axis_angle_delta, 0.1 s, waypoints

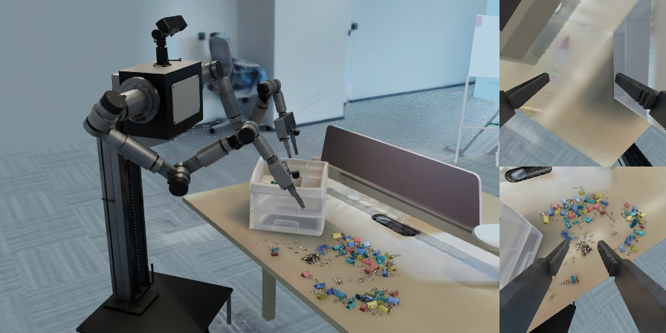R 550 -82 204, 56 10 -82, 35 -93 12, 41. L 391 391 206, 29 -3 -96, 1 -100 4, 92. Camera 944 -1678 932, -32 88 -34, 94 34 0

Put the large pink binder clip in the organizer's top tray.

right position: 0.1 -4.9 -4.3; rotation: 0.14 0.13 -0.98 30.3; gripper: 4.2
left position: 0.0 0.0 0.0
